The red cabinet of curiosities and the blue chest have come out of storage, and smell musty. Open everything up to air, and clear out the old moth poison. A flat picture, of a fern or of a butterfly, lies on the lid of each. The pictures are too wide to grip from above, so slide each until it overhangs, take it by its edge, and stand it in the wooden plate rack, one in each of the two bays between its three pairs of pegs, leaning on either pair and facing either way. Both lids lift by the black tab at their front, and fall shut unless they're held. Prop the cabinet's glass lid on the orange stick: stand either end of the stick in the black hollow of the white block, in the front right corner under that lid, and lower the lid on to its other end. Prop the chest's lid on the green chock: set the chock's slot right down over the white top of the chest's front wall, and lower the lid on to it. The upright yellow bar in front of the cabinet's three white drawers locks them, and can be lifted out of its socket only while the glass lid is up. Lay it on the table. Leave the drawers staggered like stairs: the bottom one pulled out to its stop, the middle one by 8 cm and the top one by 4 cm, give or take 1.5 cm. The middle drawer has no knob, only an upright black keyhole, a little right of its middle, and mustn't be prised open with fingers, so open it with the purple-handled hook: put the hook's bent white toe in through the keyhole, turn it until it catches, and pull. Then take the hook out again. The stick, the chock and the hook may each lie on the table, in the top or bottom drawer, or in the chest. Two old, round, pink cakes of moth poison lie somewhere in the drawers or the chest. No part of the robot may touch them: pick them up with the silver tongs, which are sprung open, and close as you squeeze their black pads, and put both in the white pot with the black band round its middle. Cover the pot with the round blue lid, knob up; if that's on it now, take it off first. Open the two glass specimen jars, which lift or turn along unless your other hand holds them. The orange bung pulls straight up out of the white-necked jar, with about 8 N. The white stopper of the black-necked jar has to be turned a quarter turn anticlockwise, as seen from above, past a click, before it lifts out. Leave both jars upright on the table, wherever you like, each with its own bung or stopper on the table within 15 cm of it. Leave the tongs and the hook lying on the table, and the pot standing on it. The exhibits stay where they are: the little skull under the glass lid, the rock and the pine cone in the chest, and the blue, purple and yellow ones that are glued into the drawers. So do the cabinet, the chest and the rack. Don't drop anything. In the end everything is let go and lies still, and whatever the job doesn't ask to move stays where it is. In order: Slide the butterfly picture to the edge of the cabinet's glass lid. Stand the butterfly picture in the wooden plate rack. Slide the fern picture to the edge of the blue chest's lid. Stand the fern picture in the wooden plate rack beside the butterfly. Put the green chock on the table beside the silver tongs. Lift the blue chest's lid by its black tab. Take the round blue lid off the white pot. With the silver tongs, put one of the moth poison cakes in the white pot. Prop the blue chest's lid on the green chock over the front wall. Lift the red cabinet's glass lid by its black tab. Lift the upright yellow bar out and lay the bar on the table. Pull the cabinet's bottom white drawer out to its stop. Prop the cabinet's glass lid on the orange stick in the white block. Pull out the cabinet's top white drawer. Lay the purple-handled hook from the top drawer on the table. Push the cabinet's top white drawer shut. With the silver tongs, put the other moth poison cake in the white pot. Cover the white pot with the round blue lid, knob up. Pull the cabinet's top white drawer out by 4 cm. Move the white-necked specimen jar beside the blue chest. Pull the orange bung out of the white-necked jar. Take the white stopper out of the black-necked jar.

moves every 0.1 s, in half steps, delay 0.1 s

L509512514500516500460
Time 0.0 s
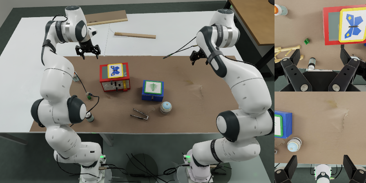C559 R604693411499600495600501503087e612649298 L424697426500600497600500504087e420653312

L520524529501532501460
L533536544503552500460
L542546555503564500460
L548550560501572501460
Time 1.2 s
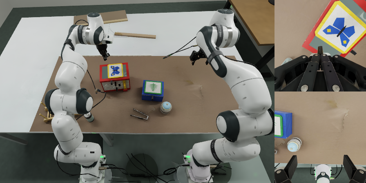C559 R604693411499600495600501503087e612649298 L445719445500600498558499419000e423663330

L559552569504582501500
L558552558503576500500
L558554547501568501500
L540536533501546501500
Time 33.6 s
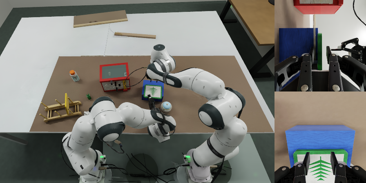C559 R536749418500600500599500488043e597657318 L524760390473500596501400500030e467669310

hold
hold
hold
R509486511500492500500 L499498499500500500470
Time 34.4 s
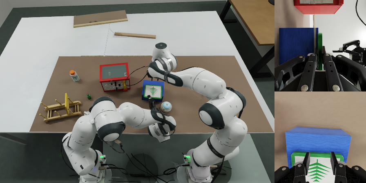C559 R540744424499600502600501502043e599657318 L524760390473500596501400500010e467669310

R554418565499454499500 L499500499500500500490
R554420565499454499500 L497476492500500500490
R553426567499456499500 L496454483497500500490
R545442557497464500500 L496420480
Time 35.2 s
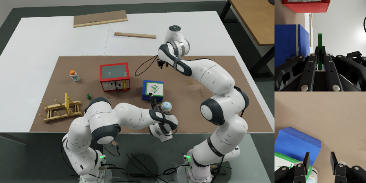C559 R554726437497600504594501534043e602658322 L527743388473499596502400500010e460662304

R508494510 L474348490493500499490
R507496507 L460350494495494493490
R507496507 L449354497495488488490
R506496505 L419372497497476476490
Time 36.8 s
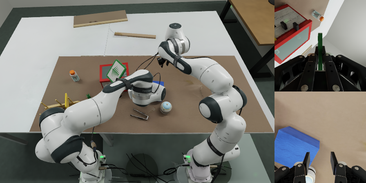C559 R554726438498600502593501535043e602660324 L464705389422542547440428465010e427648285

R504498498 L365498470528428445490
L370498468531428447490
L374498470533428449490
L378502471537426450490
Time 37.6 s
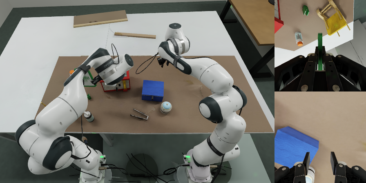C559 R555726438498600503593500536043e602660324 L423705385433574507468480407010e415648274

L398510470545426460490
L401510470545426462490
L402510471546424464490
L404510472546424467490
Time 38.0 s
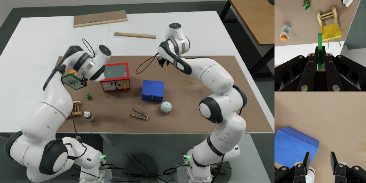C559 R555725438498600503593500536043e602660324 L409705383445584501499501400010e411649269

L407512472548422468490
L408512473548422468490
L411510473549422469490
L411510473550422472490
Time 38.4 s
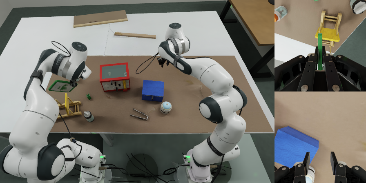C559 R555725438498600503593500536043e602660324 L393705381458591502539520410010e409651261

L412508475550422472490
L414508476550420472490
L412508477551420473490
L414508479550420475490
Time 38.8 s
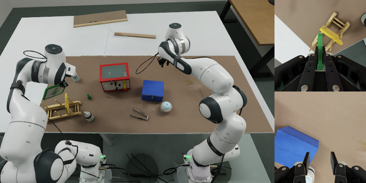C559 R555725438499600503593500536043e602660324 L377705379468594510572531438010e409653253

L415510480548422476490
L421516480547424478490
L423522481546426479490
L427544482544430481490
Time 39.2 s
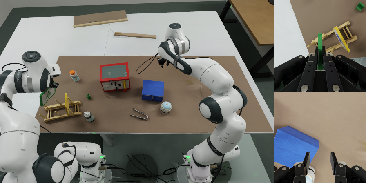C559 R555726438499600503593500535043e602660324 L361706377472594520592533477010e411655248

L430564482543432482490
L443596483536444484490
L454618485529454489490
L471628490521468492490
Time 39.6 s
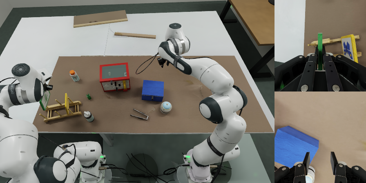C559 R555725437499600503594500535043e602660324 L350717375472591529596526509010e414656246

L481632494514476496490
L488622495508484497490
L491610495506488497490
L493572496504490498490
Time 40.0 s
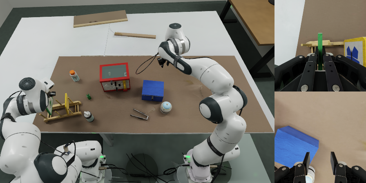C559 R555725437499600503594500535043e602660324 L347736374472591531596523517010e414655247

L494538497503492500490
L496512499503492500490
L496500499504492501490
L496498496504494501490
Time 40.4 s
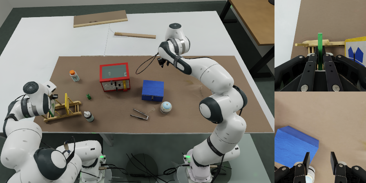C559 R555725437499600503594500535043e602660324 L347741374473591531596523518010e414654250

L496498496504494501490
L498500496503494500490
L501500496
L503500497
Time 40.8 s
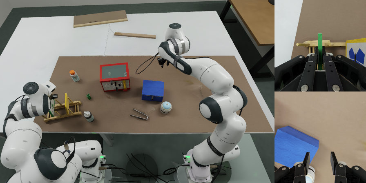C559 R555725437499600503594500535043e602660324 L346741374472591531595522521010e414654250

hold
L504498498
L504498498
L501496499
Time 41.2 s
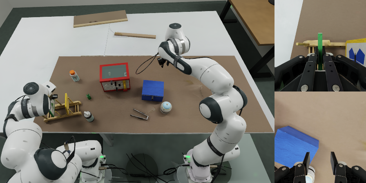C559 R555725438499600503594500535043e602660324 L346742374472591532595522521010e414654250

L501498499
hold
hold
hold
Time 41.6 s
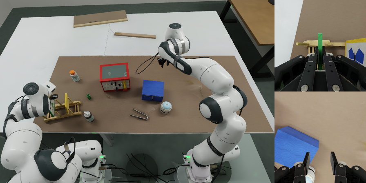C559 R555725438499600503594500535043e602660324 L347741374472590532595522521010e414654249

hold
L500516503497500503490
L503534506499500504490
L507548507497500506490
L512556505496500504490
L506544505
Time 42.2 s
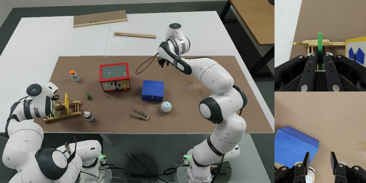C559 R555725438499600503594500535043e602660324 L348746374470590531595525521010e415654250

L500528506
L495514506
L492506506
L492504506
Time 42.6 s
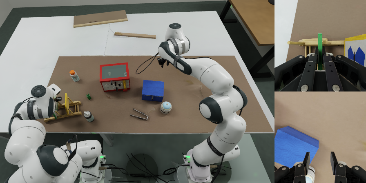C559 R555725438499600503594500535043e602660324 L349749374469590531595525520010e415653253

L493504507
L495504506
L495502506
L496500504
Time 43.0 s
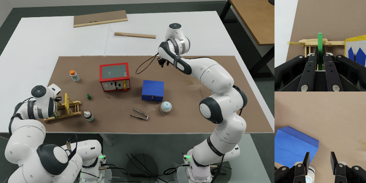C559 R555725438499600503594500535043e602660324 L349749374469590531595525520010e415653253

L494500503
L496500502
hold
hold
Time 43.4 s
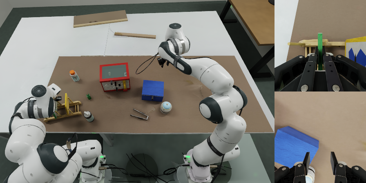C559 R555725438499600503594500535043e602660324 L349749375469590530594526521010e415653254

hold
hold
hold
L501500499499500499520
L501500499499500499520
